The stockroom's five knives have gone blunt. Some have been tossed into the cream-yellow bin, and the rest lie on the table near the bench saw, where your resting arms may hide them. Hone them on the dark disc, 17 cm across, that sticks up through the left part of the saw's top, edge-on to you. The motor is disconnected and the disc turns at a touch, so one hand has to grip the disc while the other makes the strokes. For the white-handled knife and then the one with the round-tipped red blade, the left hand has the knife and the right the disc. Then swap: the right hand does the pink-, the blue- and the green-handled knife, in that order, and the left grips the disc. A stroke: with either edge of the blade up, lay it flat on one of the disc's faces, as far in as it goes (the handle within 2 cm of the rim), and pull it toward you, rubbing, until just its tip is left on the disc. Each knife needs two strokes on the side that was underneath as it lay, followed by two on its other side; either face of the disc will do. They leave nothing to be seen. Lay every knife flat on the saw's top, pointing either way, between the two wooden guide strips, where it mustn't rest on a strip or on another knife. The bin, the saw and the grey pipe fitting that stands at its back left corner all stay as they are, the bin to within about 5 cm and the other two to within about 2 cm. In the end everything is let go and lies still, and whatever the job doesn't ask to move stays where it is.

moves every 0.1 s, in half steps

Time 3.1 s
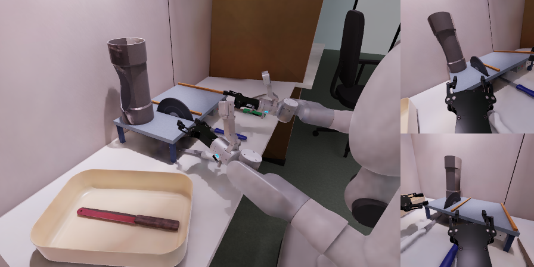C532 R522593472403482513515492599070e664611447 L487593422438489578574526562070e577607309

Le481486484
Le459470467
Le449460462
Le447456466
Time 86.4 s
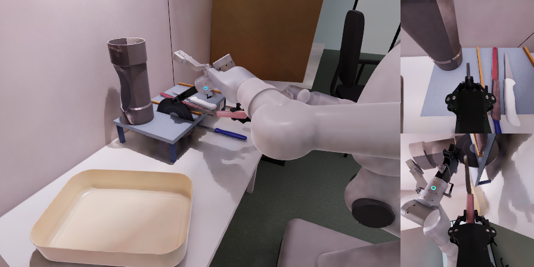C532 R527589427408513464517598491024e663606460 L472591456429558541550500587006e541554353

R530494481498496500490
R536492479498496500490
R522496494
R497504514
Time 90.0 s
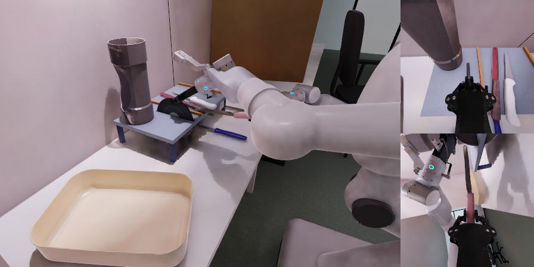C532 R540588421413510451517598490024e669612443 L472591456429558541550500587006e541554353

R493498485
R492496481
R493496485
R493496485
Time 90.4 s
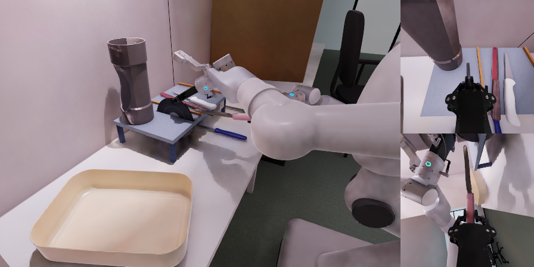C532 R538587418413510451517598490024e668612441 L472591456429558541550500587006e541554353

R491498485e488504483
R491498487e488504483
R495498490
R500498496
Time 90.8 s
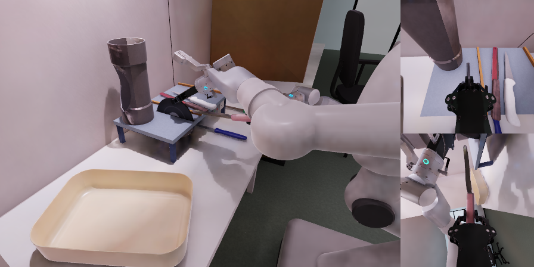C532 R537587416413510451517598490024e666613439 L472591456429558541550500587006e541554353

hold
hold
R473502512
R448508527
R441504533
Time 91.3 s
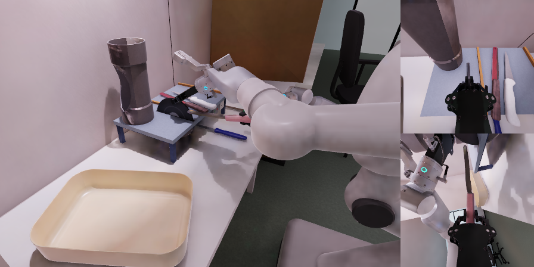C532 R531589420414510451517598490024e661613441 L472591456429558541550500587006e541554353

R441502533
R437502538
R441502535
R439502535
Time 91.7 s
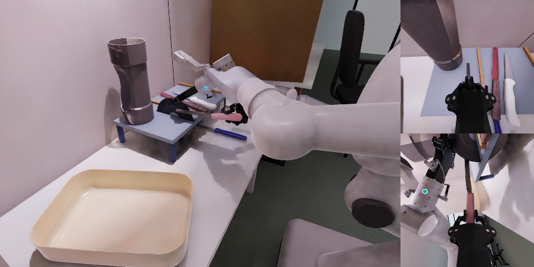C532 R519591426414510451517598490024e650611445 L472591456429558541550500587006e541554353

R437504536
R441504535
R441504533
R437504536
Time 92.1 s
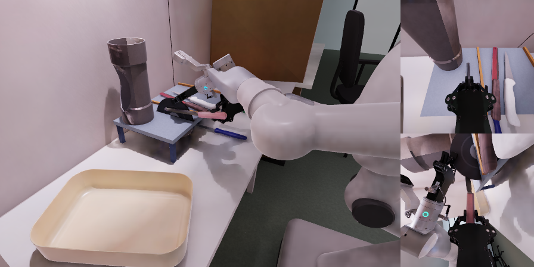C532 R508593433414510451517598490024e640608449 L472591456429558541550500587006e541554353

R439502531
R466498521500504500490e476484522
R491496509502506500490e501496514
R505500506502506500490
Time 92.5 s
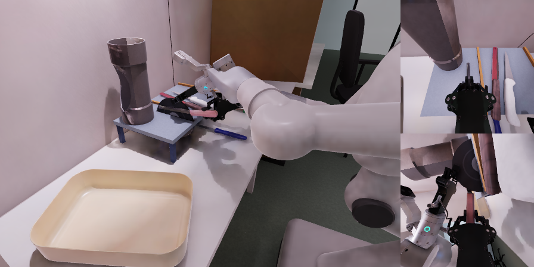C532 R502593437412511453517598490024e635606451 L472591456429558541550500587006e541554353

R504498504502506500490
R520496494502508500490
R535494483502510500490
R552494471500508500490
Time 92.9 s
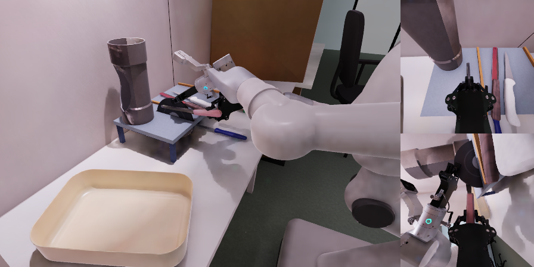C532 R506592435410511458517598490024e641608449 L472591456429558541550500587006e541554353

R561492467500506498490e565520486
R542496478e544510500
R542498476502502500490
R554494469502504500490
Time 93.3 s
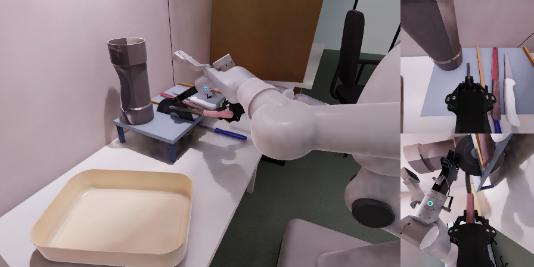C532 R516590430408512461517598490024e650611447 L472591456429558541550500587006e541554353

R542496474
R544496474500504500490
R556492471500506500490
R542498474
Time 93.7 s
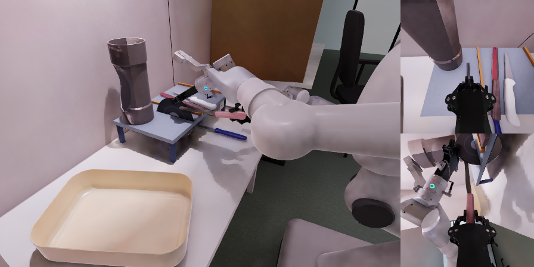C532 R525589425407512464516598490024e659613443 L472591456429558541550500587006e541554353

R532500481500502498490
R534496481502504498490
R515498485
R490504495
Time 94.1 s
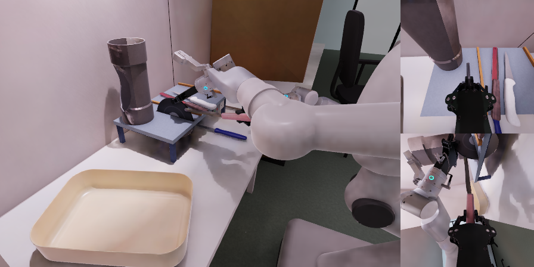C532 R529589422407513466517598490024e663613441 L472591456429558541550500587006e541554353

R459506516
R442506529
R441502533
R441502535
